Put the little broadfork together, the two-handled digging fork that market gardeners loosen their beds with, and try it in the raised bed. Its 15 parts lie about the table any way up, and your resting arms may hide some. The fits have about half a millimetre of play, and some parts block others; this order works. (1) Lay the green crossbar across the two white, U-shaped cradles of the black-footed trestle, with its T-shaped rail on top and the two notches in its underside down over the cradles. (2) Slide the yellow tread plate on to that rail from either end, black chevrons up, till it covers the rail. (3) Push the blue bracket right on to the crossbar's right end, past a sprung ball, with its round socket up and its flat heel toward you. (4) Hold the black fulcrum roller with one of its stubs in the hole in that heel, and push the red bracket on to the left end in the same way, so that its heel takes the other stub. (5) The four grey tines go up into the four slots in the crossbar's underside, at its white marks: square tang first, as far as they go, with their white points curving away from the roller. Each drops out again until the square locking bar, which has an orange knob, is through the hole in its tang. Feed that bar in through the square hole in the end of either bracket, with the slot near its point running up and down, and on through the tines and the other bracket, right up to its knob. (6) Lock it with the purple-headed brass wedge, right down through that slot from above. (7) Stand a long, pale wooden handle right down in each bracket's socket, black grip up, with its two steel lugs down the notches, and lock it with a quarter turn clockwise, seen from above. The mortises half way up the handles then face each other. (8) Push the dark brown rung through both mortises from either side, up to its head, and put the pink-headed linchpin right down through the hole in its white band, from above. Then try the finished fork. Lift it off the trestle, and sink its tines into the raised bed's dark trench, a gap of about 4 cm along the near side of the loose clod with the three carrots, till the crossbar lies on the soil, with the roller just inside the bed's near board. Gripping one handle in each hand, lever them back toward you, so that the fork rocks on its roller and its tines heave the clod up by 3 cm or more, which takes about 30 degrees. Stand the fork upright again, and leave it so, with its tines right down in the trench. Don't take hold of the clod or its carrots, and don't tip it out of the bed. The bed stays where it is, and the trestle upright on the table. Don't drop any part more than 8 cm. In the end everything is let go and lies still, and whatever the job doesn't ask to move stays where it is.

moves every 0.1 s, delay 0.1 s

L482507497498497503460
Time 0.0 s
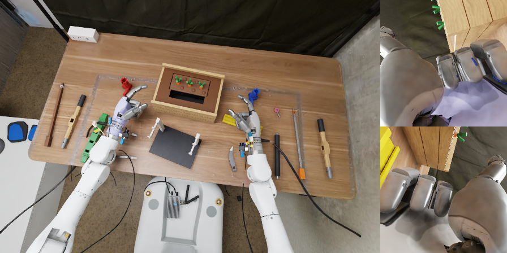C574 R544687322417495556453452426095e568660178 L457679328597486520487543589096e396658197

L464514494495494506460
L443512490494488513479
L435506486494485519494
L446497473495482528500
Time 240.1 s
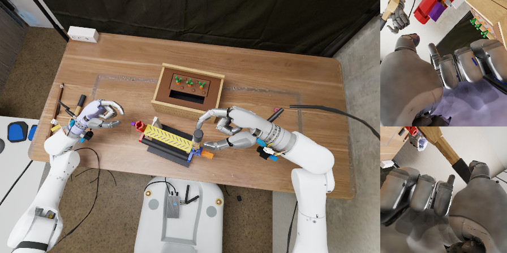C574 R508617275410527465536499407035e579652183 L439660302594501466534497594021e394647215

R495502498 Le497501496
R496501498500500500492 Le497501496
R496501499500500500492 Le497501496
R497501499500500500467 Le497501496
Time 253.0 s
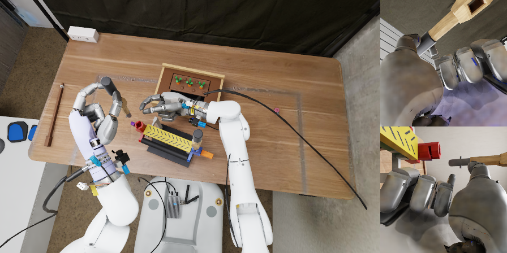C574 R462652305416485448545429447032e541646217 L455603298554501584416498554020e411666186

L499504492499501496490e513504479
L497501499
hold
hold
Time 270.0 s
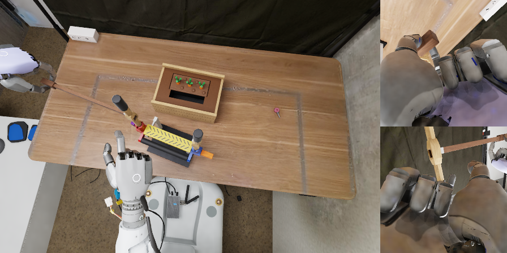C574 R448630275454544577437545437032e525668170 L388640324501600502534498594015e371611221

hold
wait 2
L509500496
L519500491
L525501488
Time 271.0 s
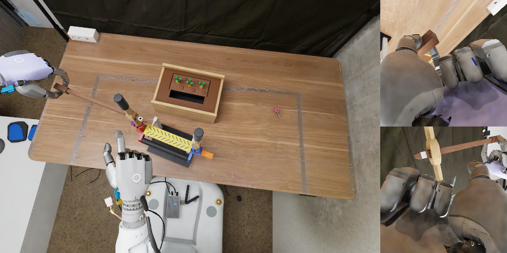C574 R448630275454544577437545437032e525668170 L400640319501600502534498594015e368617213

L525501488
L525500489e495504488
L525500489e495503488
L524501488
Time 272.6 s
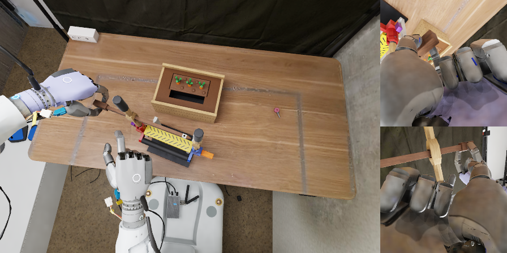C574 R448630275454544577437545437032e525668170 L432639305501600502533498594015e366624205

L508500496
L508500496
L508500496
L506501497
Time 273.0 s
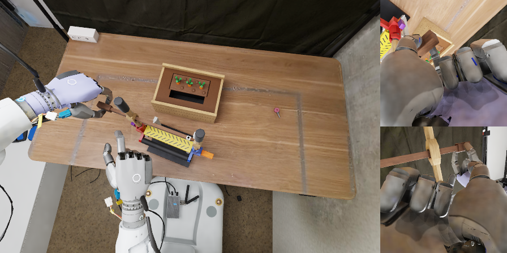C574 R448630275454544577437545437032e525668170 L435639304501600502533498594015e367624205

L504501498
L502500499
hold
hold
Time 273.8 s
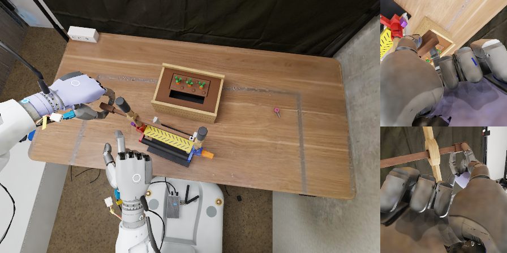C574 R448630275454544577437545437032e525668170 L438639303500600501532499595015e367625206

L521500492499502500490
L518501493e500495505
L513500495e498493502
L510501495
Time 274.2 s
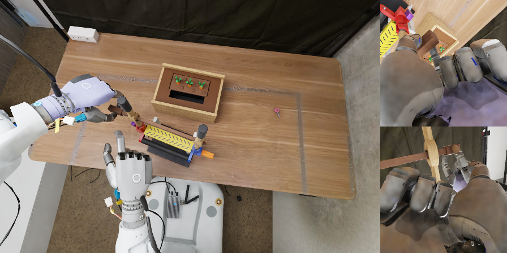C574 R448630275454544577437545437032e525668170 L444639301500600501533499595015e368625208

L510501495
L511501495
L511500495499501500490
L511500495
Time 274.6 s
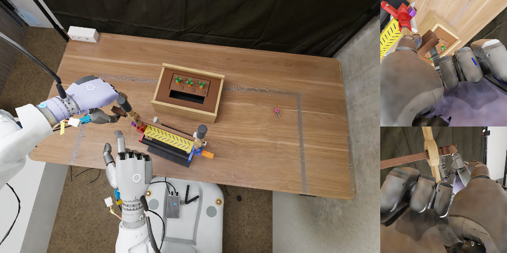C574 R448630275454544577437545437032e525668170 L446640300500600500533500595015e368624208

L511500495e499494503
L509501495e498494502
L505500497
L504500498
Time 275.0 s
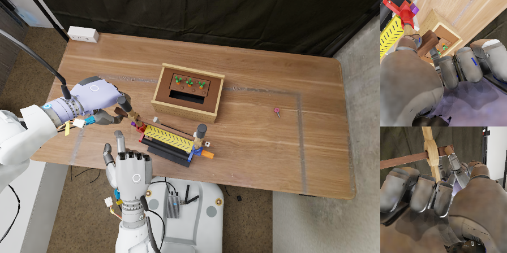C574 R448630275454544577437545437032e525668170 L449640299500600500533500595015e368623209

L503500498
L503500498
L503500498
L503500498
L503500498
L502500498
L502500498
L502500498
L502500499
L502500499
L502500499
L501500499
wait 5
L501500499499501500517
L501500499499501500517
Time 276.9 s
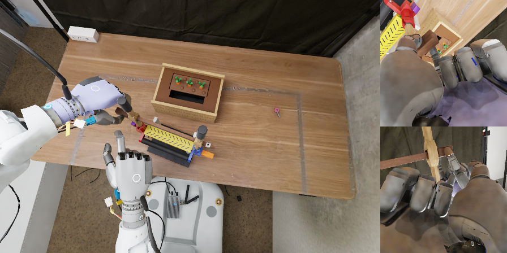C574 R448630275454544577437545437032e525668170 L449639299500600500533500594015e368623209

L501501499500500500513
L497501502
L496500503
L495499504
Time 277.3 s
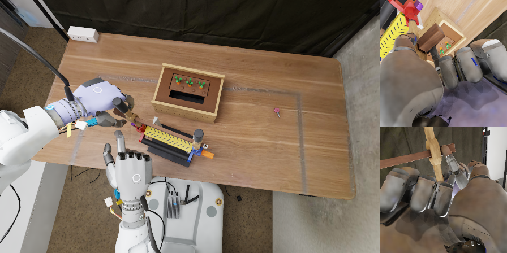C574 R448630275454544577437545437032e525668170 L451640298501600499535501594028e368623210

L495499504
L495490504
L496481504
Re495500487 L496476504
Re494500484 L496476504
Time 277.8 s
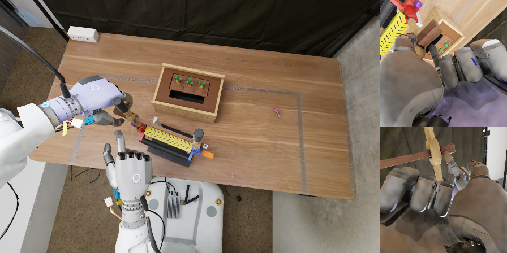C574 R448629275454544577437545437032e525668169 L451635298500600499535501594028e368621211

R501505500 L496476504e496480507
R501505501 L496476504e495477506
R511487501503499502505 L494485505
R522472501507497505505e519503496 L496494504
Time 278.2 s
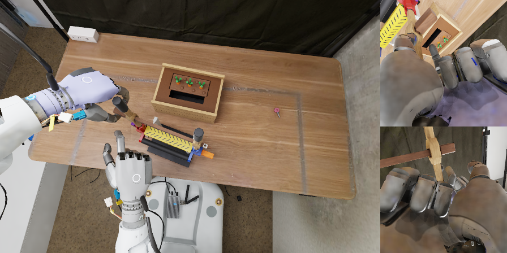C574 R448629275453544577437545437033e524668166 L451627298501600499535500594028e367616213

R536455500511497506500e528504497 L496500503
R543450499512498506500 L496500503e496490498
R547446499512499506500 L496500503e495489497
R548446499513500505500 L494499503
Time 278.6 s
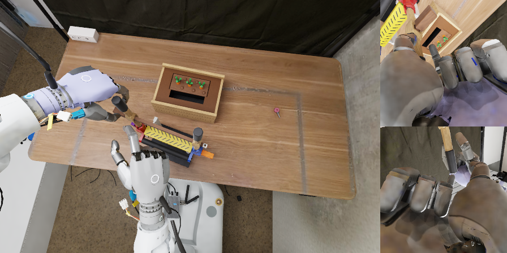C574 R461612275447529580436548440036e535669166 L451626298501600499535500594028e367614213

R552448503513502503500 L496499503
R555453507512504501500 L496499503
R559462517509509499500 L496500503
R562471525507512498500e516496512 L496500503
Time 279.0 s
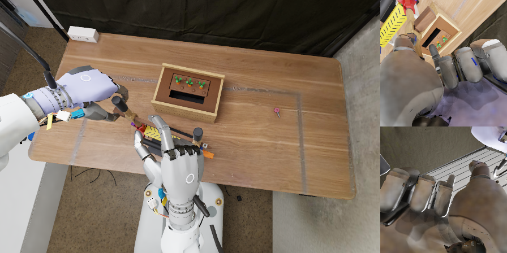C574 R481593276449514585433555450036e547668170 L451626298501600499535500594028e366612213

R560486534503513498500e512496511 L496500503
R561496539501514498500 L496500503
R559506542498514498500 L497500502
R560509541497515498500 L498500501
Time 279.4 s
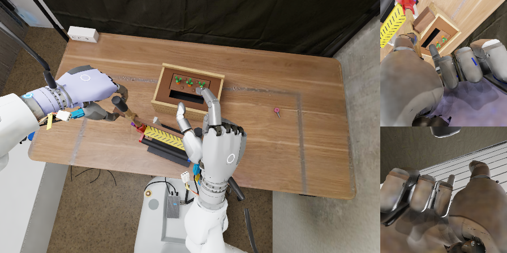C574 R504588289464512593427558464036e552666175 L450626298500600500534500594028e366612213

R559515540495514499500
R557519539494513500500
R557524537493512501500
R557526535492512501500
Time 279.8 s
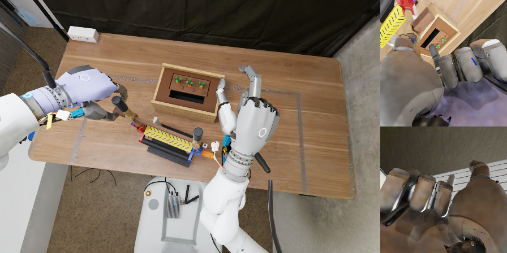C574 R527595305482519596422556474036e554665180 L450626298500600500534500594028e366612213

R557531532491511502500e498498507
R555533530491510502500e497499507
R554539528491510503500
R553542526490510503500
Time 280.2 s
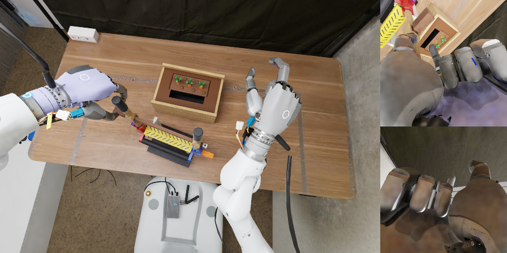C574 R548608317495531595417551479036e554664183 L450626299500600500534500594028e366612213

R551544523489509503500
R549546521489508504500
R547550518489507505500
R545553516488506505500
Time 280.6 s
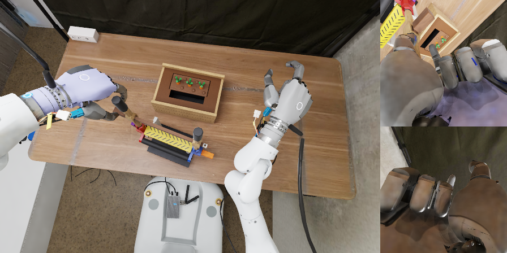C574 R567626326503545589412543481036e555663186 L450626298500600500534500594028e366612213

R542556513487505505500
R539557511487505505500
R537559507487504505500
R534561504487503506500
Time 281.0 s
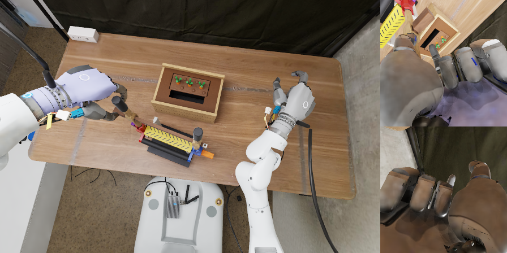C574 R583649331504560580407532480036e556662188 L450626298500600500534500594028e366612213

R532563500487503506500
R529564498487503506500
R526565494486502507500
R525565492486502507500
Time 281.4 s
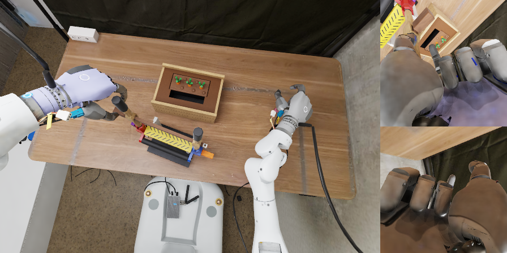C574 R593675331500574567404519478036e558661189 L450626298500600500534500594028e366612213

R523561488487501506500
R520559486487501506500
R517547485489501505500
R513537487492501504500
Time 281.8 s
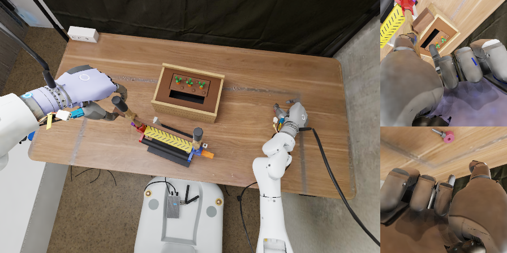C574 R601700327493585552403506477036e561659191 L450626298500600500534500594028e366612213

R508518493496500502500
R504507497
R502500500
hold
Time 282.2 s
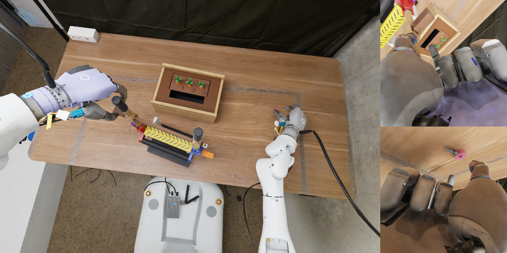C574 R603707324490587548403502477036e562659191 L450626298500600500534500594028e366612213

hold
R501509503
R501517507
R499523508
R499523508
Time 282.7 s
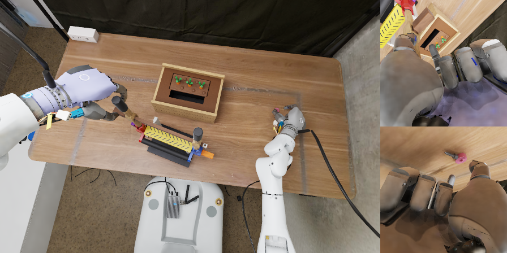C574 R604711326490587548403502477036e561658193 L450626298500600500534500594028e366612213

R499516506
R499510503
R499504503500500500492
R498504502500500500492
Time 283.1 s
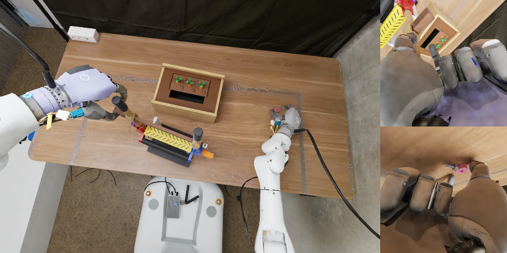C574 R604716328490587548403502477035e559657196 L450626298500600500534500594028e366612213

R499502501500500500467
R499502500500500500470
R499502499500500500484
R499502499500500500484
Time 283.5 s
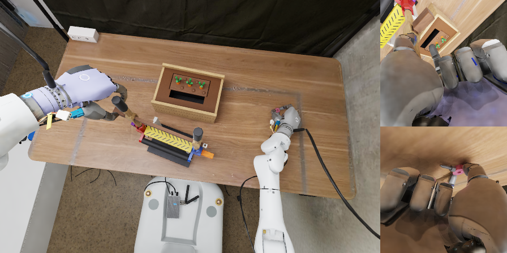C574 R603717329491587548403502477017e559657197 L450626298500600500534500594028e366612213

R499502499500500500484
R499496499
R499490499
R500477500
R500468500
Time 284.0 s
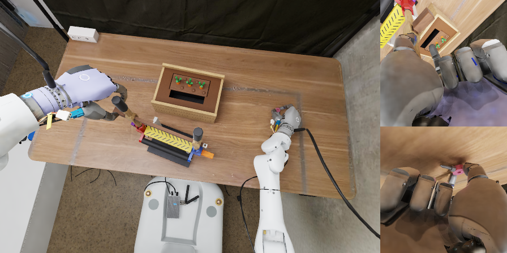C574 R603714328490587548403502477017e560657196 L450626298500600500534500594028e366612213

R500478501
R499492501
R499502499
R499502499
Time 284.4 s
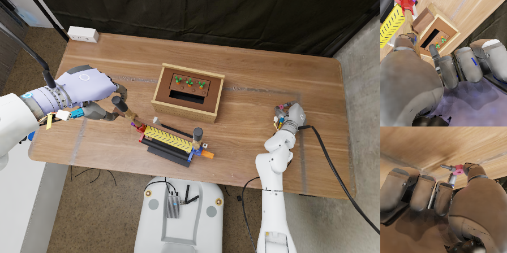C574 R603707329491587548403502477017e561657195 L450626298500600500534500594028e366612213

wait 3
R495485507505499515490
R490469515511499529490
R482451519515495532490
R470447518515491531490
R462449511514487527490
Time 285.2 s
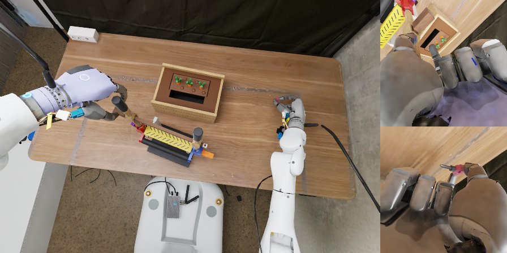C574 R594695334456569557410469468017e562657195 L450626298500600500534500594028e366612213

R459453506513486524490
R457455500512485520490
R455455495512484519490
R457454489513484518490
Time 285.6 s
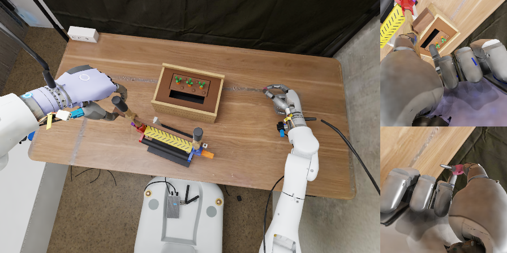C574 R574676336424538553435450443017e562657193 L450626298500600500534500594028e366612213

R459456485513485517490
R461457479513485516490
R462456474514484515490
R466457468514485515490
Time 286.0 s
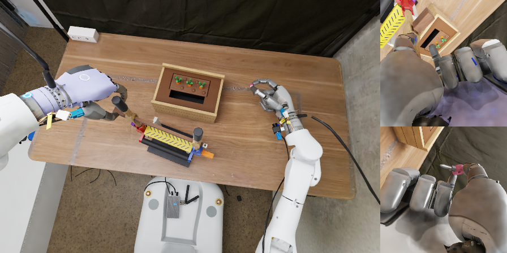C574 R556658329407508537464450421017e560660191 L450626298500600500534500594028e366612213

R468459465514486515490
R469463459514486515490
R470466455514486514490
R471472452513486514490
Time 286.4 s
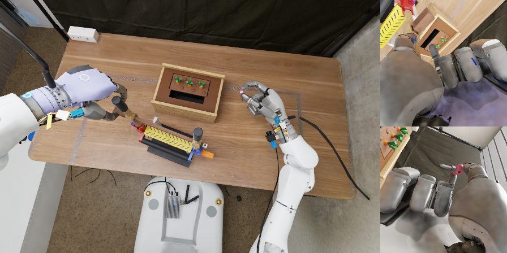C574 R541640314403481514493464407017e554663187 L450626298500600500534500594028e366612213

R470476450513486514490
R468482448511485513490
R466485447509485512490
R466489450507486511490
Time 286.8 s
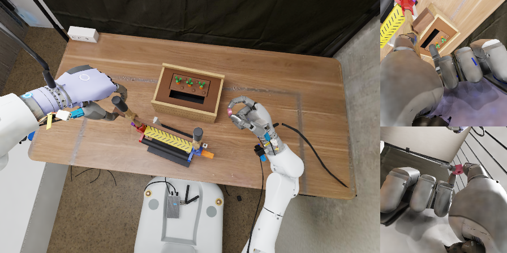C574 R528630293408462489519482404017e547666181 L450626298500600500534500594028e366612213

R466492452506486510490e493505477
R472496462504488508490e500504479
R475500469502490505490
R486500483501495503490
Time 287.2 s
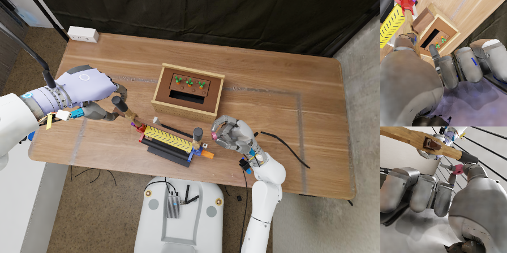C574 R516627276418452470538493408017e543668173 L450626298500600500534500594029e366612213

R495500494
hold
hold
hold
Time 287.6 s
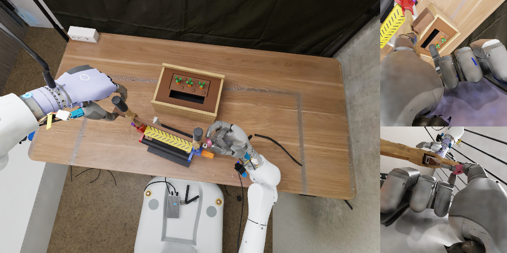C574 R514627273419451467541495409017e542668171 L450626298500600500534500594029e366612213

R498500498502501500490
R495500497504503499490
R496501498502502499490
Re506500498
Re507500499
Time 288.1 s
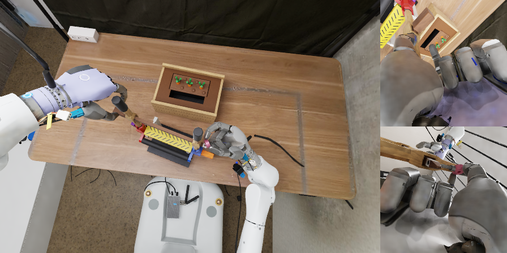C574 R513627273418452467538497408017e541668171 L450626298500600500534500594029e366612213

hold
hold
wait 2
R500502501
R500504501500501499490
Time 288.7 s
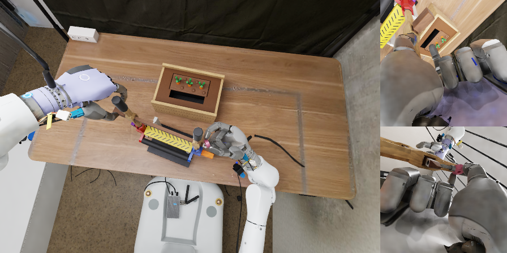C574 R513627273418452468538497408017e543668170 L450626298500600500534500594029e366612213

R500505500
R500506500e510499497
R499508500e513499498
R498510500
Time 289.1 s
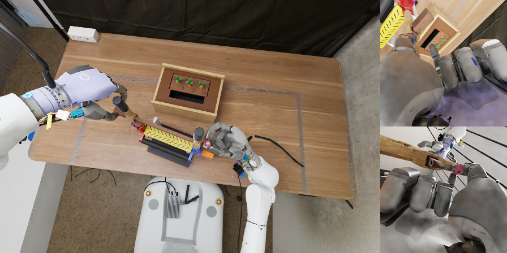C574 R513628273418453468537497407017e544668170 L450626298500600500534500594029e366612213

R498507500
hold
hold
hold
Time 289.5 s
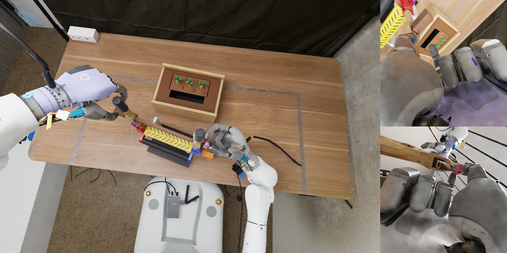C574 R513631273418453468537497407017e546668170 L450626298500600500534500594029e366612213

R499502500
R499505500
R500507500
R500507500500500499490e510499499
R502504500e514498498
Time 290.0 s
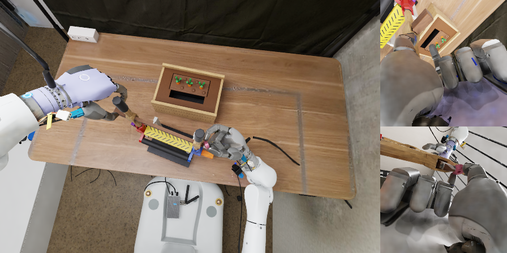C574 R513633273418453468537497407017e546668170 L450626298500600500534500594029e366612213

R504502498
R502501498
hold
hold
